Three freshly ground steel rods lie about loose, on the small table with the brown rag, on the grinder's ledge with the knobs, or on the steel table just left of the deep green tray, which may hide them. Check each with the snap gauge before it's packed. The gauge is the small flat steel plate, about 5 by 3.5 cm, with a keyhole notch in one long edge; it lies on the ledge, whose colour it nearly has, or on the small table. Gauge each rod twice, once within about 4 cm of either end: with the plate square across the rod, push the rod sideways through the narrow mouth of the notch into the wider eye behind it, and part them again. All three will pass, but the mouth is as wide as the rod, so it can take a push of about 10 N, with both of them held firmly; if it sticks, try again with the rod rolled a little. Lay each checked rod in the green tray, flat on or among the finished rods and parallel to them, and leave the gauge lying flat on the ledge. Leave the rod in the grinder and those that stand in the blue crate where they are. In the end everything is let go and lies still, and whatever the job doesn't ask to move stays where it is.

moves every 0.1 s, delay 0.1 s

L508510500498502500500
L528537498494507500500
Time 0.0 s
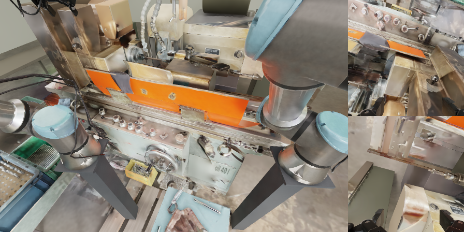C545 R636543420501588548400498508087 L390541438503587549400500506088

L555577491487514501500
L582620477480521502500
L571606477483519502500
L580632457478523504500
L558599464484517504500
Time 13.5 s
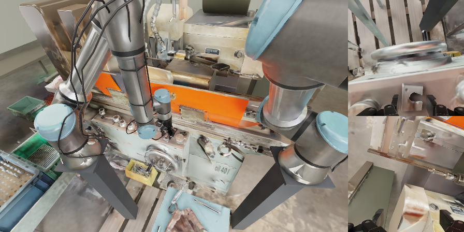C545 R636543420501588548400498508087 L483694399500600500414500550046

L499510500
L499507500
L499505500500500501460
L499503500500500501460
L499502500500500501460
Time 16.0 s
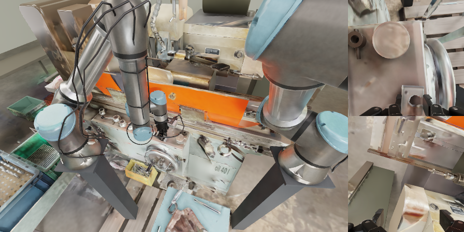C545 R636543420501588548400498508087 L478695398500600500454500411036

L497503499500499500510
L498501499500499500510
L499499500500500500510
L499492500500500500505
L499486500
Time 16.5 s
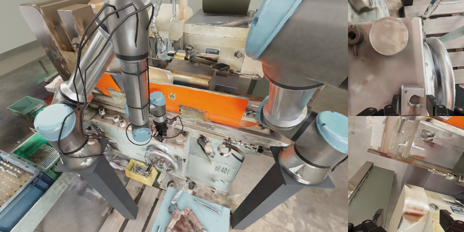C545 R636543420501588548400498508087 L477696398500600500455500411046

L496471486
L494458473
L493453464
L492451460
L493458464
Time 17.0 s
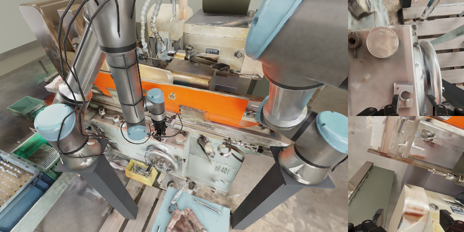C545 R636543420501588548400498508087 L475686392500600500455500411046

L493465470
L495476479
L497485487
L498491493
L499495496
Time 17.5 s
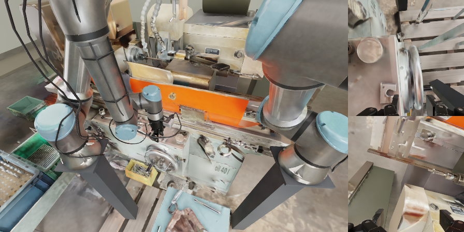C545 R636543420501588548400498508087 L474678385500600500455500411046

L499497498
L500498499
hold
hold
hold
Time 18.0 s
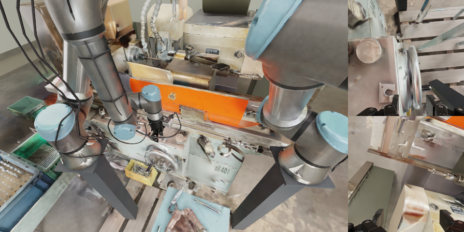C545 R636543420501588548400498508087 L474677384500600500455500411046

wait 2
L508502495
L532505481
L564509456
L596513423
L584512431
L597514401
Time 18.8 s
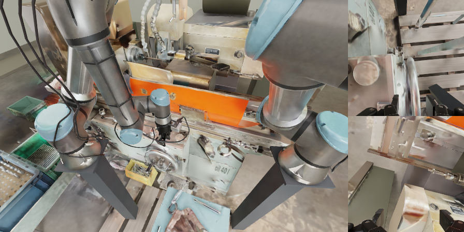C545 R636543420501588548400498508087 L490679373500600500455500411046

L571511421
L580512390
L559509413
L564511383
L546509409
